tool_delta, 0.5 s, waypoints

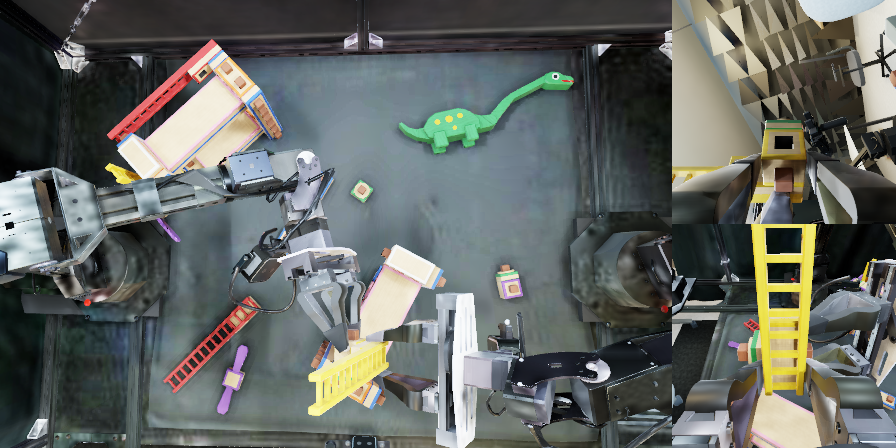R 18 533 -96, -84 54 2, 2 -1 100, 31. L -18 546 -80, 25 -8 -97, 33 94 1, 30. Camera 862, -6 99 10, 100 6 0

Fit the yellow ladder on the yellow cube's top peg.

R497498502500499500523 L502503503500502499470
